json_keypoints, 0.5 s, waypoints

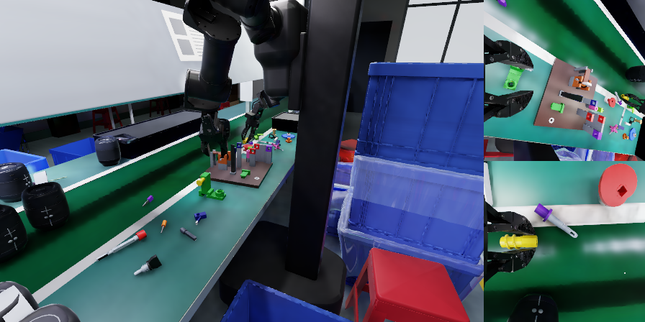R 331 -426 22, 32 18 -93, 95 -6 31, 27. L 147 261 192, 24 -52 -82, -91 -42 0, 45. Camera -341 1039 533, 40 -83 -38, -90 -43 0
{"right": {"points": [292.6, -447.5, 134.2, 308.6, -424.8, 15.1, 352.9, -427.8, 29.7]}, "left": {"points": [117.5, 323.4, 289.8, 117.4, 247.2, 191.7, 175.9, 274.5, 191.7]}}

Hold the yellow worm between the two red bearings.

{"right": {"points": [290.8, -447.9, 149.6, 319.5, -426.0, 34.7, 338.5, -427.2, 41.0]}, "left": {"points": [117.4, 323.4, 289.8, 116.9, 247.0, 191.6, 176.2, 274.7, 191.6]}}
